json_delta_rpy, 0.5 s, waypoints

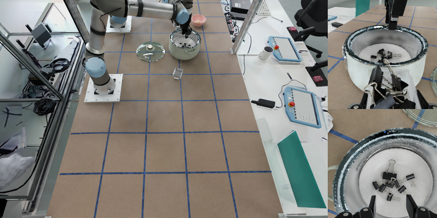R 588 -16 175, 7 1 -100, -42 91 -1, 46. L 532 195 148, 27 -85 -46, -95 -30 0, 64. Camera 429 -1113 1015, 0 48 -88, 100 0 0

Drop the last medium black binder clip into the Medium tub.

{"right": {"position": {"x": -3.0, "y": 0.4, "z": -89.0}, "rotation": {"roll": -0.9, "pitch": 3.7, "yaw": -10.1}, "grip": 0.53}, "left": {"position": {"x": 0.0, "y": 0.1, "z": -0.2}, "rotation": {"roll": 0.0, "pitch": 0.0, "yaw": 0.1}, "grip": 0.28}}
